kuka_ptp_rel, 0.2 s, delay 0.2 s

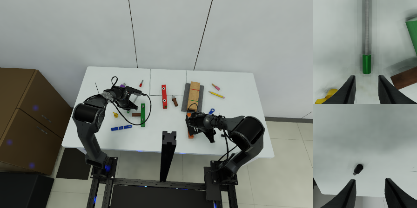R joints 46 94 -40 -34 64 -35, 200 -261 76, 13 -56 -82, 97 23 0, 35. L joints -13 103 -59 0 42 7, 330 227 57, 9 -3 -100, -36 -93 0, 27. Camera -179 21 1016, 49 3 -87, 4 -100 -1

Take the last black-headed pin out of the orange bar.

R: PTP_REL {A1 3.91, A2 -1.63, A3 1.11, A4 -1.01, A5 -1.00, A6 -2.96}
R: GRIP(36.1)
L: GRIP(27.9)
